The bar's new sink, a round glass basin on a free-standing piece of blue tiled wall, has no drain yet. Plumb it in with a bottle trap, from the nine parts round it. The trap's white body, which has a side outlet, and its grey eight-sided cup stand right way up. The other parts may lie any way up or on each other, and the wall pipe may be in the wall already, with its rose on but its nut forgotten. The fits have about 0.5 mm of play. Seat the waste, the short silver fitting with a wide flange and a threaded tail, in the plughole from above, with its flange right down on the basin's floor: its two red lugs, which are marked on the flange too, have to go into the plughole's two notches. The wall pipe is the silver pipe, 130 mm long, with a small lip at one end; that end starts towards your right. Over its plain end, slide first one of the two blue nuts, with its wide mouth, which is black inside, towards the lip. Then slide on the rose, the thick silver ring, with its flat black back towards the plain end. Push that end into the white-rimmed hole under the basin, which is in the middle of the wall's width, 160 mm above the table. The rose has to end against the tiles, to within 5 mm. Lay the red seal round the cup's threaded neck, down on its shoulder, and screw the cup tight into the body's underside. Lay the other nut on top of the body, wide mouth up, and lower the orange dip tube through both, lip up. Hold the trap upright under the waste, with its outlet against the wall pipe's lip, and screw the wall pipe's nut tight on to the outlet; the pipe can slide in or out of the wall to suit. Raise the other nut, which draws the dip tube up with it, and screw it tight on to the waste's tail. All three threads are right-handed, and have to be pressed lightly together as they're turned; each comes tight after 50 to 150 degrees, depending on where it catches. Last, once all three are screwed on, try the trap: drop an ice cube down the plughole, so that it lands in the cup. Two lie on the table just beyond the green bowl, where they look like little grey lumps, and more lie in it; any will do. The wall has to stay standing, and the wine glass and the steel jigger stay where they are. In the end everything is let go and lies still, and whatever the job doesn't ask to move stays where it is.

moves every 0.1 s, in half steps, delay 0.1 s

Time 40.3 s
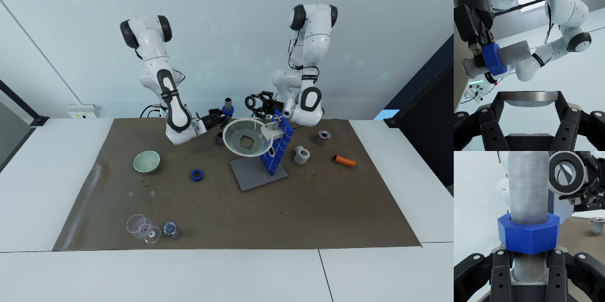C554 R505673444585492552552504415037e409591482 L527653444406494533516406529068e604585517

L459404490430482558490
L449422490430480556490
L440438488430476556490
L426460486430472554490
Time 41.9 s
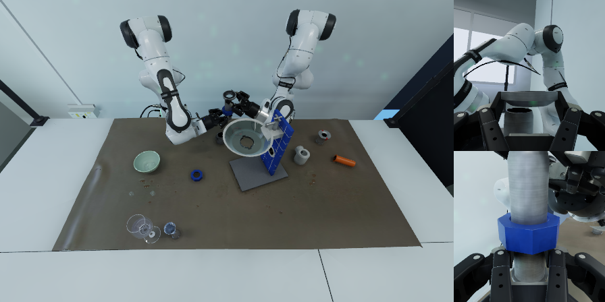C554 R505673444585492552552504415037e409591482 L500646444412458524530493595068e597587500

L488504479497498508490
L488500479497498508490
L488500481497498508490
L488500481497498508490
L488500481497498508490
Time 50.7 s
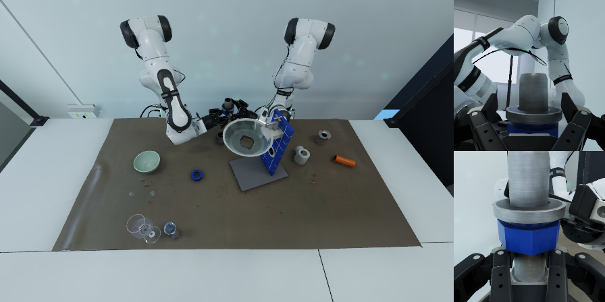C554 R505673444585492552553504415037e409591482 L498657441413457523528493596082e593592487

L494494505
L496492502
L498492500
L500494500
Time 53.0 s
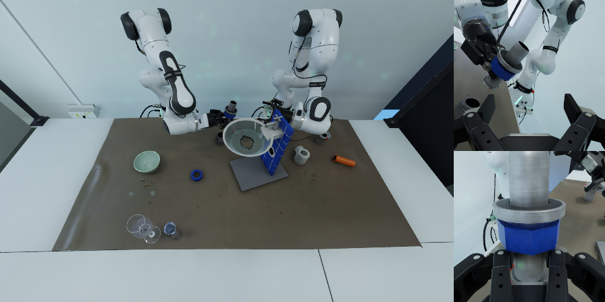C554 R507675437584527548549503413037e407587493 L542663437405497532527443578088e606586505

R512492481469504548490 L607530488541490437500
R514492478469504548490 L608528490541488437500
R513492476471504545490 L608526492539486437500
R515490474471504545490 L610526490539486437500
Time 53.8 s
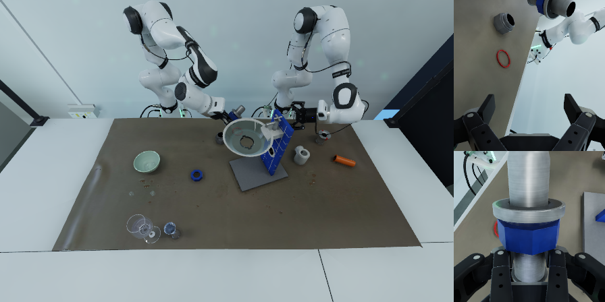C554 R509676429560575530545499411037e407585504 L576673436416541535478415548088e608586512

R520484462460512535490 L609530488529468438500
R520484460459512533490 L610528492529466438500
R522482459459512533490 L610526492527466439500
R523482457459512533490 L608524492527466439500
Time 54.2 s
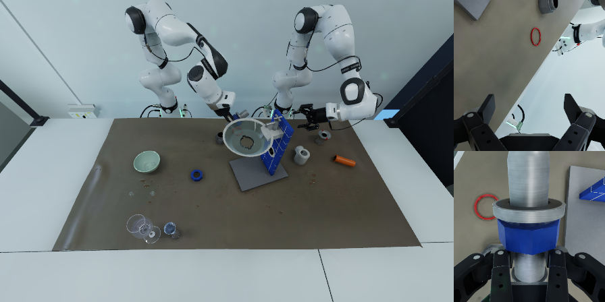C554 R511676422544589511542490410037e409586505 L593679435428560534448420530088e608586513

R525482453459512531490 L606526492525466439500
R529484451459512531490 L606526492525466439500
R532490446459510529490 L606528490521462437500
R536496444461510528490 L605530488517458438500
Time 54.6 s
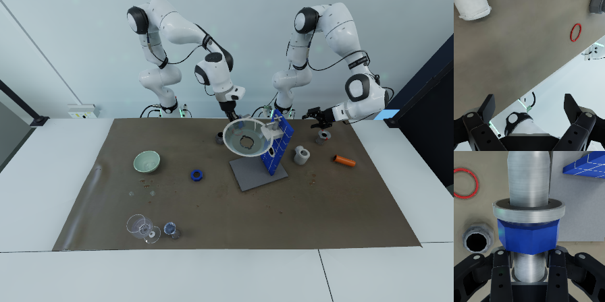C554 R511674416526596488539478411037e410586506 L611683434444575534423438510088e608586513

R540504439457508515490 L605530488511454438500
R541510437456508501490 L606530492510454441500
R539518437453506491490 L602526495508454443500
R532524442451506489490 L596526497508456443500
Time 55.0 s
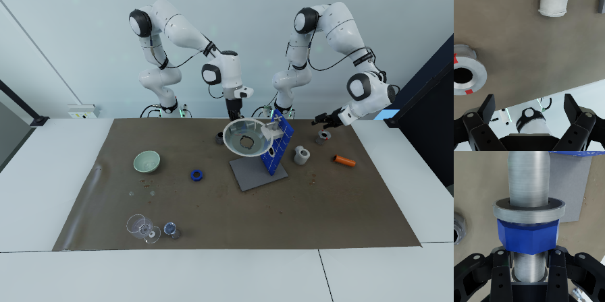C554 R514674407516592464537461415037e413587502 L628688432463587531407464490088e607586513

R527526453450504485490 L586528498506458447500
R526526461452502483490 L577532502506462449500
R524522465453500479490 L557538504504468459500
R525520467455498475490 L543546505503474470500
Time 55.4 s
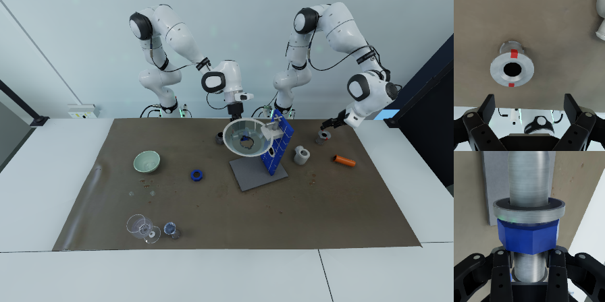C554 R516678399518578440531437428037e414587498 L643691432481594530405490472088e607586513

R525518467457496473490 L523550508502482480500
R525518467457496473490 L513552509501488488500
R527518467457496473490 L507546505501492492500
R527516467455496475490 L504540504501492494500
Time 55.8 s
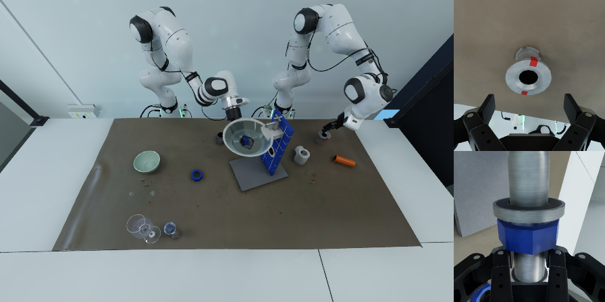C554 R517681393526557422522418447037e415589493 L646696432487595530406498466088e607586513

R535512468455498475490 L502530502500494496500
R539510470455498475490 L502522502500494496500
R547510471466496482490 L502518500500494496500
R551510468478496486490 L502514500500494496500
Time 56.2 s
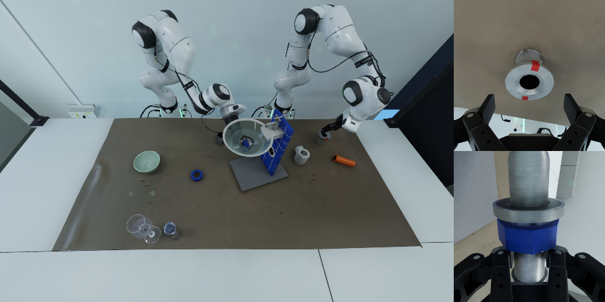C554 R519683386530534411512406468037e418591487 L647698433487595530406498466088e607586512

R554506464489496491490 L502514500500494496500
R561496455493496493490 L502514500500494496500
R563494453495496494490 L500514500500494496500
R563496453498494496490 L500510500
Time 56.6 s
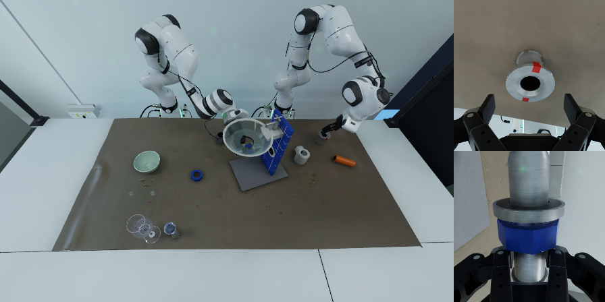C554 R523684380531527409508404474037e421595481 L647699433488595529407499464088e607586512

R558500457498494500490 L500506500
R552504460498494502490
R545504469498494502490
R542504477498494502490
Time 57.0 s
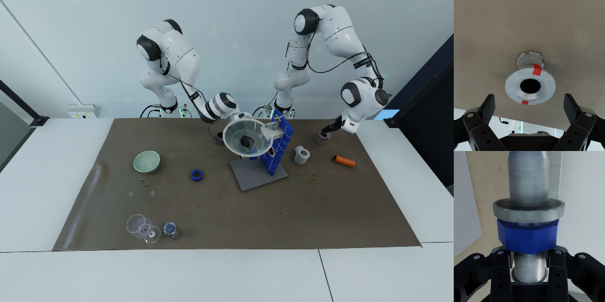C554 R527683374531526409506404474037e423598476 L647701433488595529407500463088e607586511

R535504488498494504490
R532502494498492504490
R528500499498492504490
R526500501498494504490
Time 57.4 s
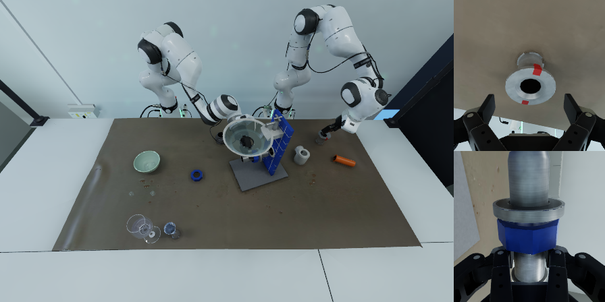C554 R529684372531526409506404474037e424599474 L647701433488595529407500463088e607586511

R524500501498494502490
R524502501498494502490
R520502502498494502490
R514502498
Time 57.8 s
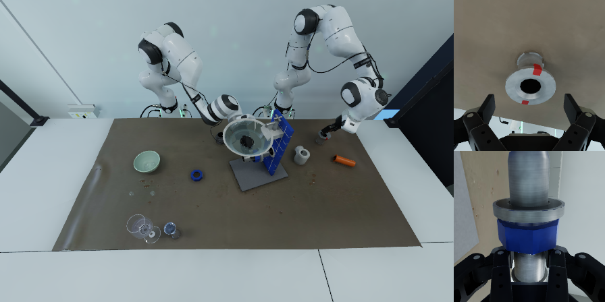C554 R531683372532526409507403475037e425600473 L647701433488595529407500463088e607586511

R508502497
hold
hold
hold
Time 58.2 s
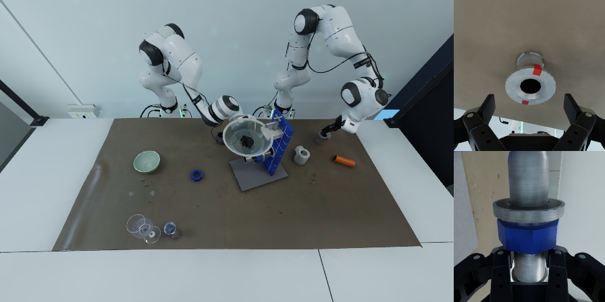C554 R533684372534526409508403475037e425601473 L647701433488595529407500463088e607586511

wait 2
L498508502
L498516502
L496522504
L496522504
L497526506
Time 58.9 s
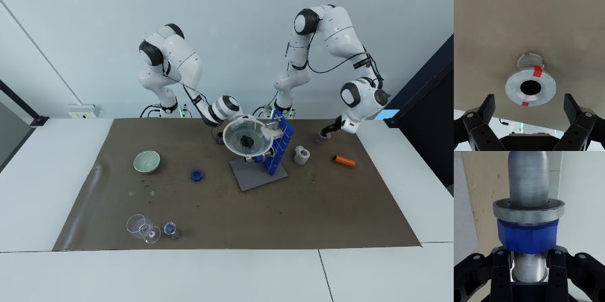C554 R533684372534526409508403475037e425601473 L647701433489595529407500463088e607586511

L496526504
L497528506
L495528507
L495526507
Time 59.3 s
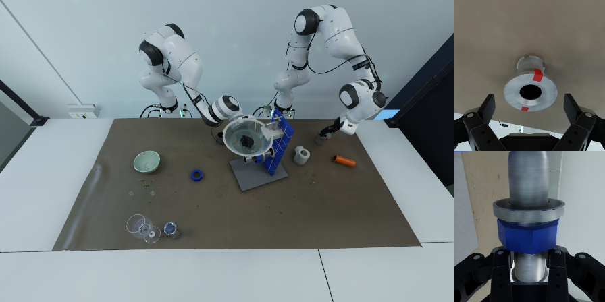C554 R533684372534526409508403475037e425601473 L647704433489595529407500463088e607586510

L496518504
L496514504
L496510502
L496508504
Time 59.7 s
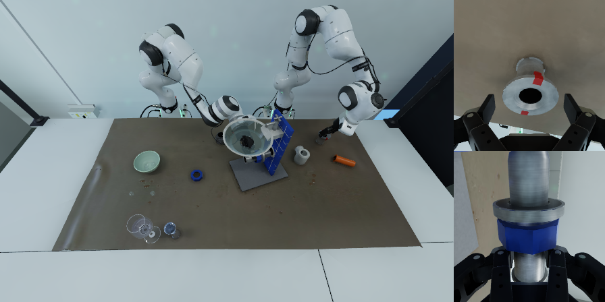C554 R533684372534526409508403475037e425601473 L647706433489595529407500463088e607586510

L496508504
L496508504
L496508502
L498506502
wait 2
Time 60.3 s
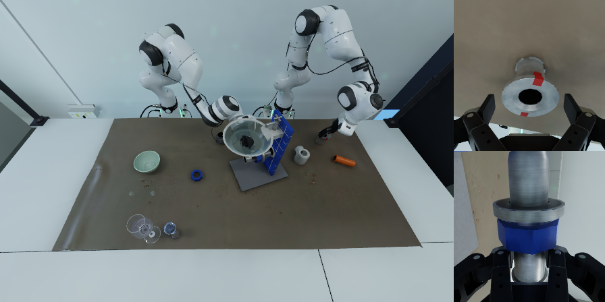C554 R533684372534526409508403475037e425601473 L646707434489595529407500463088e607586510

hold
hold
L500500498500500500460
L500500498500500500460
L500500498500500500460
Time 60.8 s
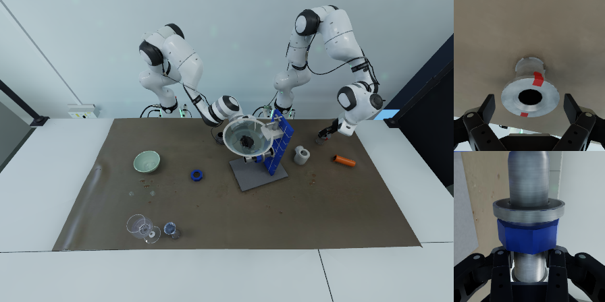C554 R533684372534526409508403475037e425601473 L646707434489595529407500463080e607586509

L500500498500500500460
L500500498500500500460
L500500498500500500460
L500500498500500500460
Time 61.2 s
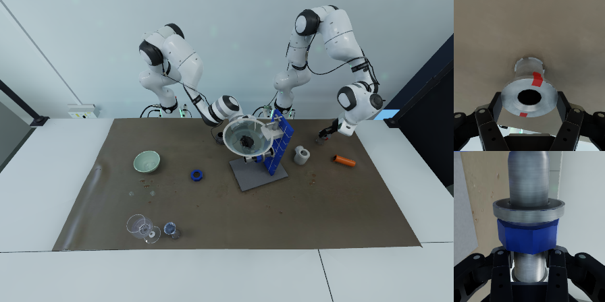C554 R533684372534526409508403475037e425601473 L646707434489595529407500463072e607586509

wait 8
R502500502
R506500501500498498490
R508500503
R510502503500496498490
R512502503
R514502502
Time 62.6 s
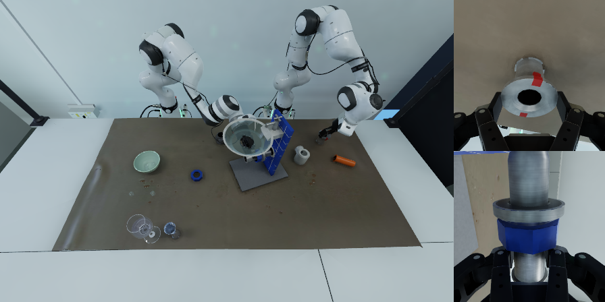C554 R533683373535525410508403476037e425600473 L646707434489595529407500463072e607586509

R514504502
R516504502
R520504502
R524504501
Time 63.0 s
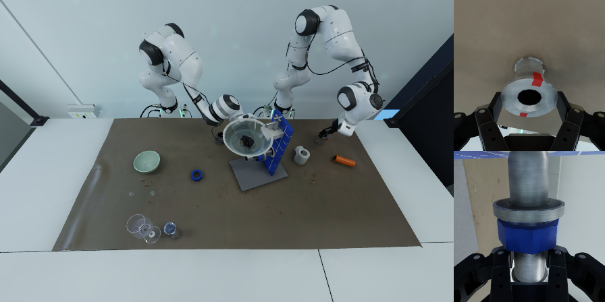C554 R534683374535525410508403476037e425600473 L646707433489595529407500463072e607586509

R522506500
R524506499
R526506499
R530506499
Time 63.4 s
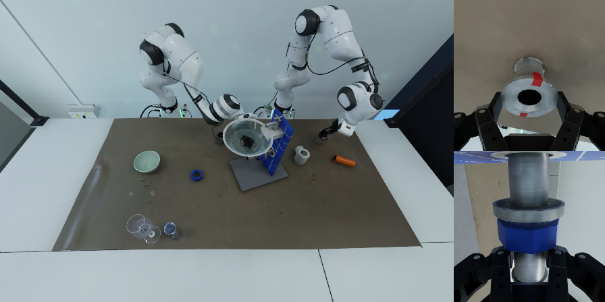C554 R535683374536525410508403476037e426600473 L646707433489595529407500463072e607586509

R530506499
R528506499
R528508499
R528508499
R528508499
R519508494
R505506489
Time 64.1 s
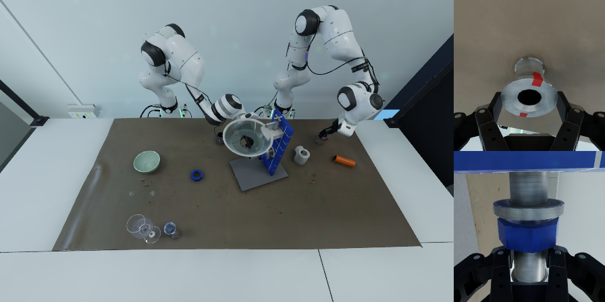C554 R539683376537525410507403476037e427601473 L646707433489595529407500463072e607586509

R492506485
R486504485
R485504490
R485504492
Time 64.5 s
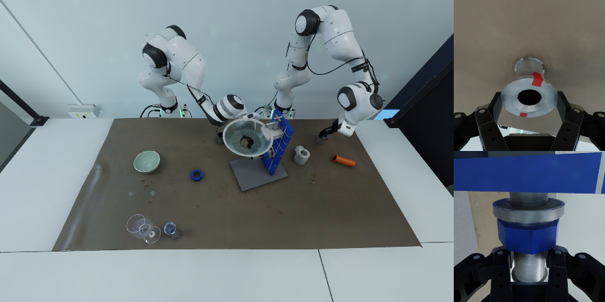C554 R541683375537525410507403476037e428602472 L646707433489595529407500463072e607586509

R487504493
R489504495
R494502499
R496502502
